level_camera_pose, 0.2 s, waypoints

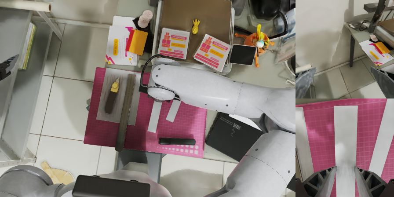R 41 883 173, 0 100 -2, 98 -1 -22, 25. L -411 667 268, 39 58 72, 87 2 -49, 83. Camera 947, 0 98 19, 100 0 0
R510721293500600498598499478025 L397667317539558572587502451083

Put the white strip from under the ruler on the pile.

R519711291500600499600500492014
